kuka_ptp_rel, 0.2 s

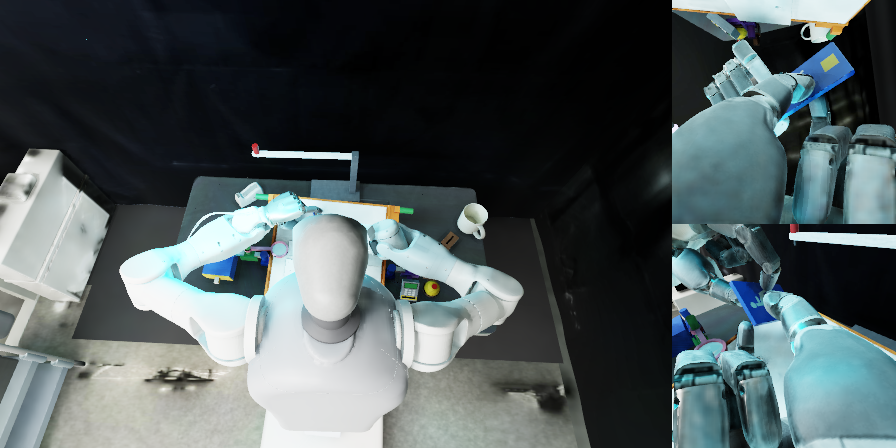R joints 56 -54 20 116 72 -35 -20, 379 27 243, 49 84 24, 55 -51 66, 24, tips -46 -80 198, -43 -112 198, -24 -78 97, -3 -79 92, 16 -86 81. L joints 71 -62 3 104 -108 -34 24, 407 55 248, 21 -74 -64, 53 -46 71, 1, tips -38 92 188, -39 101 188, -24 80 99, -4 81 93, 14 86 82. Camera -173 -13 1281, 47 1 -88, 2 -100 1

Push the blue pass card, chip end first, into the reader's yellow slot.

R: PTP_REL {A1 0.48, A2 2.04, A3 0.28, A4 -0.69, A5 0.92, A6 -1.29, A7 1.78}
R: GRIP(26.0)
L: GRIP(0.0)
